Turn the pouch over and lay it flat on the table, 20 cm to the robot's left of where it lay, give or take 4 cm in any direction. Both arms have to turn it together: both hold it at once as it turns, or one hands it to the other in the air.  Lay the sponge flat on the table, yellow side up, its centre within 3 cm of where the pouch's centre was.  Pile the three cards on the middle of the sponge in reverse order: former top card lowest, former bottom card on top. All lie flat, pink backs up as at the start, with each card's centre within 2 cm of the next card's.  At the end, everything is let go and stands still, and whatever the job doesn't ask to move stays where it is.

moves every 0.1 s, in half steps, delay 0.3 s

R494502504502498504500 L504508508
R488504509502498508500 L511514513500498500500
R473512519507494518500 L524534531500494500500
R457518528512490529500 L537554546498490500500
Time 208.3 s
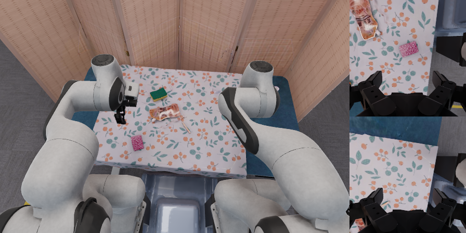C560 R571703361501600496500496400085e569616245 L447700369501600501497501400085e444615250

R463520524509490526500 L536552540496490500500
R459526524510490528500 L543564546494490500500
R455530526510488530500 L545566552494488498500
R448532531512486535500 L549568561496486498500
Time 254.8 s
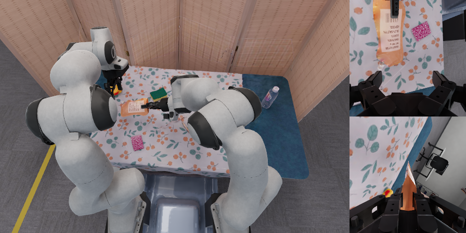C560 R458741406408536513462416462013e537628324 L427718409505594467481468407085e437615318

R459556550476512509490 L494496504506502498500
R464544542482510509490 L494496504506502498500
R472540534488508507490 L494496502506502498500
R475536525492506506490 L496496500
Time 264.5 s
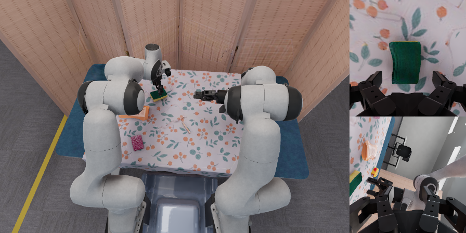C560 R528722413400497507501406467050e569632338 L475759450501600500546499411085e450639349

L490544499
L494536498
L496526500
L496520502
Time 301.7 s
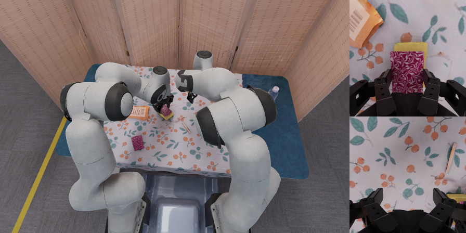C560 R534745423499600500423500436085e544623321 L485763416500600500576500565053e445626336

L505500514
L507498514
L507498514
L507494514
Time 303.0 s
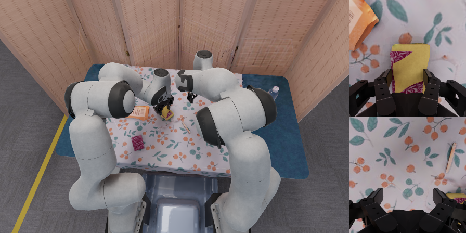C560 R534745423499600500423500436085e544623321 L486769417500600499576501565053e445630340

L500494500
L500496498
L500496498
L500496498
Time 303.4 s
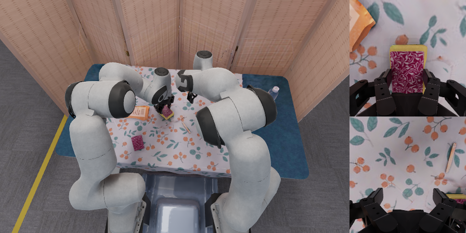C560 R534745423499600500423500436085e544623321 L486768419500600500576500565053e446630340

L500496498
L500496498
L500496498
L500496498
L500496498
L500496498
L498496498
L498496498
L498496498
L498496498
L498496498
L498496498500498502526
L498496498500498502526
L500498496500500500523
L500498496500500500514
L498500496500500500505
L498500496
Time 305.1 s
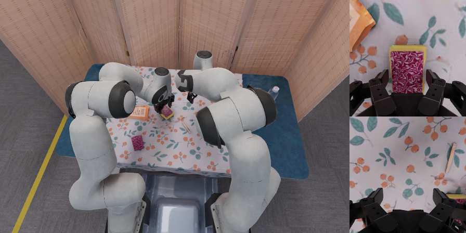C560 R534745423499600500423500436085e544623321 L486767419500600501576500565068e446629340

L498500496
L498500496
L498500496
L498500496
L498500496
L498500496
L498492496
L498482496
L494464492
L489450485498502500500
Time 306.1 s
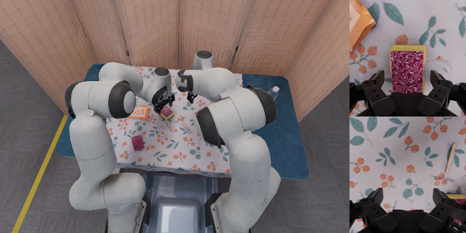C560 R534745423499600500423500436085e544623321 L486767419500600501576500565078e446629340

L474448461498508500500
L457452438496514500500
L459466438494514500500
L450480429494516498500
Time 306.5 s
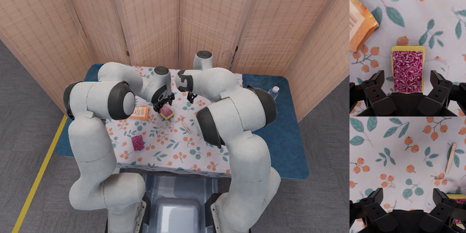C560 R534745423499600500423500436085e544623321 L486764419499600502576499565078e446627337

L448492423496518498500
L445500417498520496500
L456502432498516496500
L454502430498516498500
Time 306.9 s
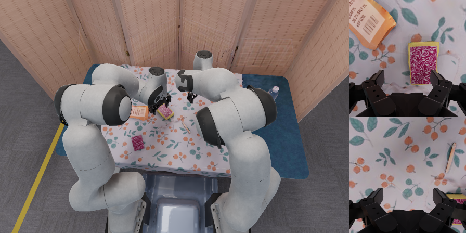C560 R534745423499600500423500436085e544623321 L479759411498600501579501561078e445621329

L452500430500518498500
L448500423500520498500
L456498434500518496500
L452498432500518498500
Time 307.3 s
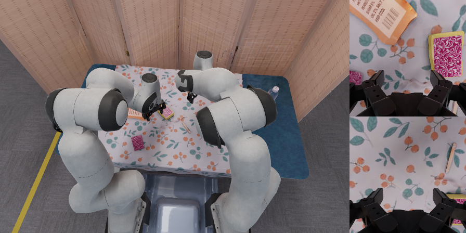C560 R534745423499600500423500436085e544623321 L472760401498600500583501555078e444617323

L450498433500518498500
L446500425500520498500
L457500438500518498500
L452502436502518498500
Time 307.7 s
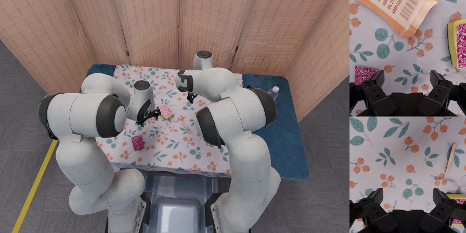C560 R534745423499600500423500436085e544623321 L465761393499600500587501550078e444615317

L452502434502520500500
L446506427502520500500
L459504446500516500500
L461514452500514500500
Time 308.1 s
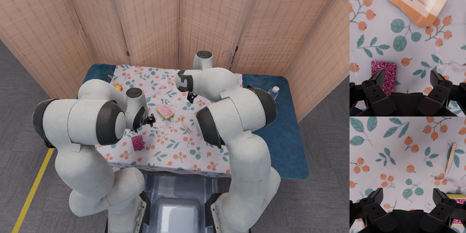C560 R534745423499600500423500436085e544623321 L457762382499600500591501542078e445612310

L466522462502514500500
L468530466502514498500
L475538475500512498500
L483540487498508498500
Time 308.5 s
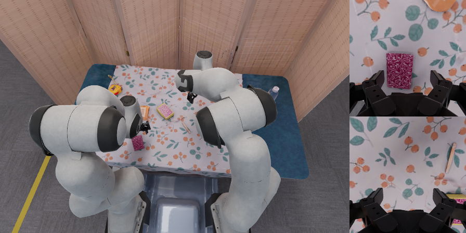C560 R534745423499600500423500436085e544623321 L451764373499600500593501537078e446610306

L492542496498506496500
L500542504
L504536506
L508534508
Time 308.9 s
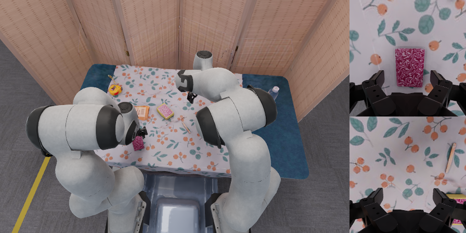C560 R534745423499600500423500436085e544623321 L447767368498600502595502532078e444611307

L511532511
L511532513
L511530515
L509528516
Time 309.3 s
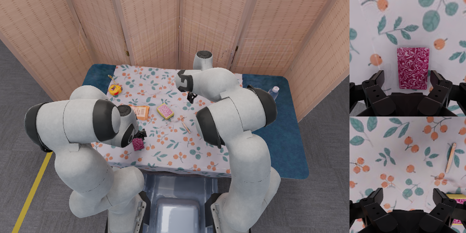C560 R534745423499600500423500436085e544623321 L446771367498600502595501531078e441612311

L507524516
L507520516
L505516516
L505514516
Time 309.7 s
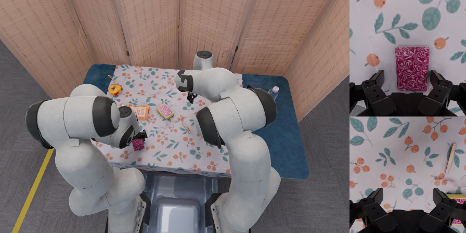C560 R534745423499600500423500436085e544623321 L446773367499600502595501531078e440613314

L505514516
L505514516
L505514516
L505514514
L505514514
L505512512
L505512510
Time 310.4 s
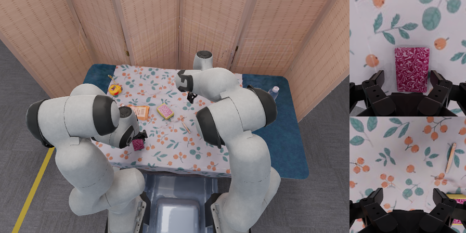C560 R534745423499600500423500436085e544623321 L446773367499600501595500531078e439614315

L505510510
L503508510
L503508510
L503508510
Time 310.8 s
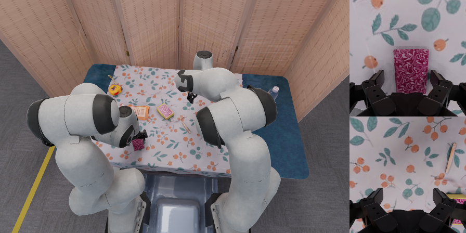C560 R534745423499600500423500436085e544623321 L447774367499600501595500531078e439614316

L502508508
L502508508
L502508508
L502508508
L502508508
L502508508
L502508506
L502506502
L500502500
hold
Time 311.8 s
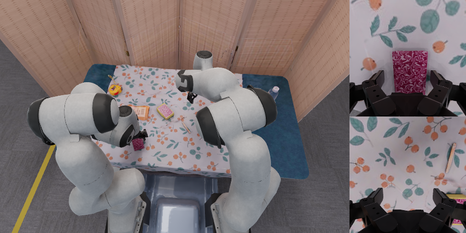C560 R534745423499600500423500436085e544623321 L447775368500600501595500531078e439615317

hold
hold
L502498502
L504500502500502502500
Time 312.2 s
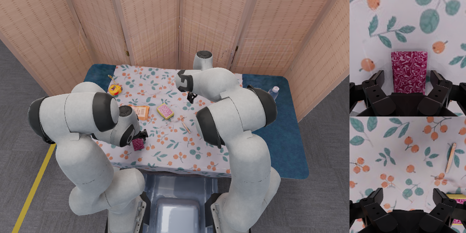C560 R534745423499600500423500436085e544623321 L447775369500600501595500531078e438615318

L506500504500504502500
L508500504500506500500
L506500502
hold
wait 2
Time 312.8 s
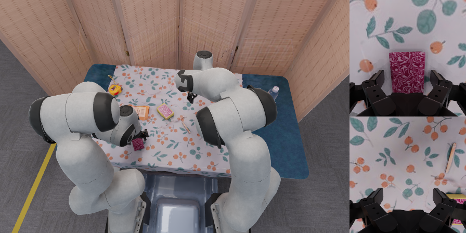C560 R534745423499600500423500436085e544623321 L448775369500600501595500530078e439615318

hold
hold
hold
hold
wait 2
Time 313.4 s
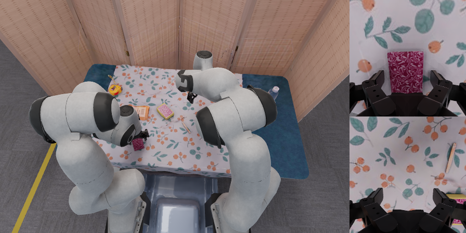C560 R534745423499600500423500436085e544623321 L448775369500600501596500529078e439615318

hold
hold
hold
hold
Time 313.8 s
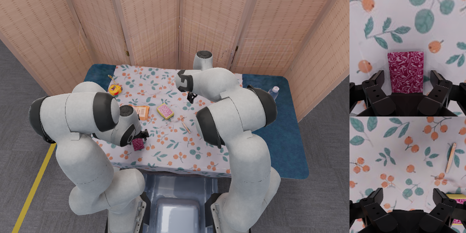C560 R534745423499600500423500436085e544623321 L448775369500600501596500528078e439615318

L500500500500500502472
L500500500500500502472
L500500500500500502475
L500500500500500502485
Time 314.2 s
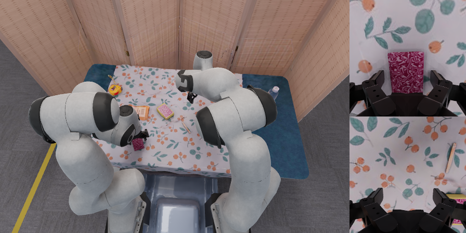C560 R534745423499600500423500436085e544623321 L448775369500600501596500528076e438615318

L500500500500500502495
hold
hold
hold
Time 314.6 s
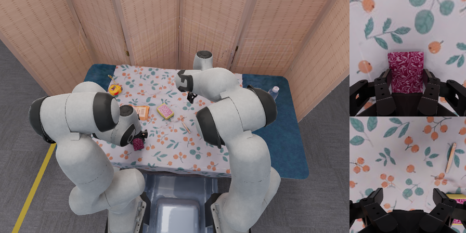C560 R534745423499600500423500436085e544623321 L448775369500600501596500528052e439615318

hold
hold
hold
hold
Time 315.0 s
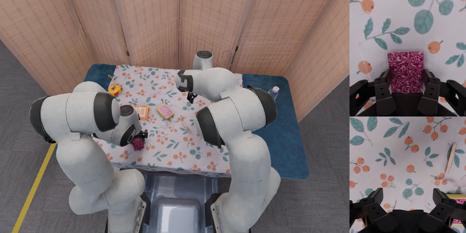C560 R534745423499600500423500436085e544623321 L448775369500600501596500527052e439615318

hold
hold
hold
hold
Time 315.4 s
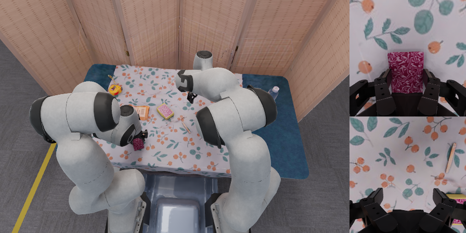C560 R534745423499600500423500436085e544623321 L448775369500600501596500528052e439615318

L500496498
L500490498
L504474504498496500500
L509458510
L520434529500494500500
L526416545502492502500
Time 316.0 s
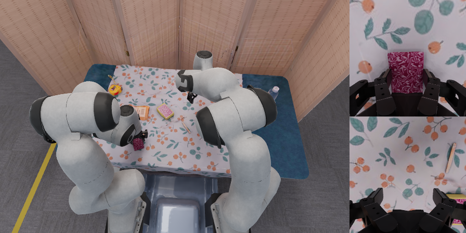C560 R534745423499600500423500436085e544623321 L448775369500600501596500529052e439615318

L535418560504490504500
L540426568504488504500
L542442568502486502500
L550460569500482500500
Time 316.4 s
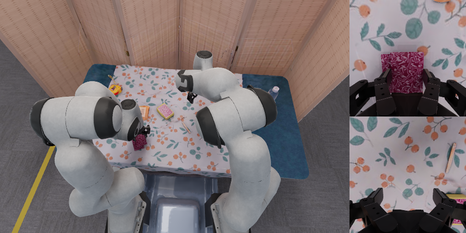C560 R534745423499600500423500436085e544623321 L453769374501600499594499534052e442613314

L556474571500480500500
L564484575500478498500
L551494557498484498500
L549500559498484498500
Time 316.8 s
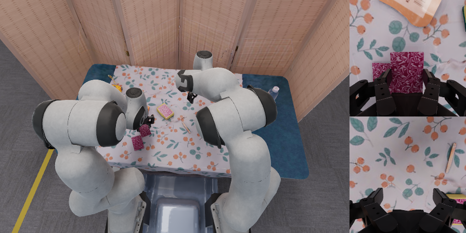C560 R534745423499600500423500436085e544623321 L459760384499600501592500540052e445612310

L550500565498484498500
L554500575498482500500
L545500562498486500500
L548500566498484498500
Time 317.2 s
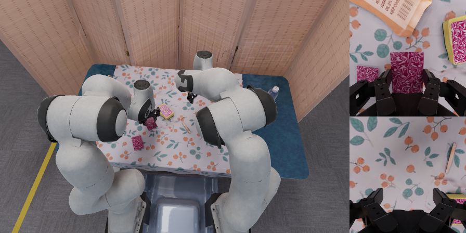C560 R534745423499600500423500436085e544623321 L467758393499600502588500547052e445614315

L550500569498484498500
L554496579498482500500
L544498564498486500500
L548504564500486500500
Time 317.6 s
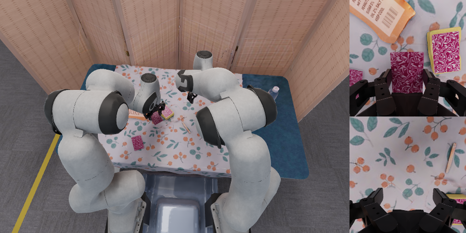C560 R534745423499600500423500436085e544623321 L473758402499600501584500554052e445617322

L543508560500486500500
L541510556500488500500
L535518548500490500500
L528524541500492498500
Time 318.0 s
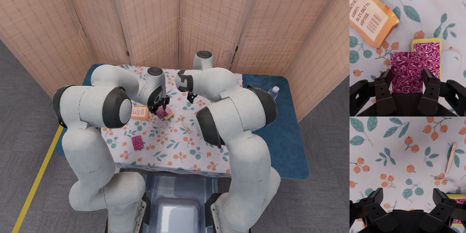C560 R534745423499600500423500436085e544623321 L480758411499600501580500560052e446620328

L522528531
L513526521
L511522517
L509518514
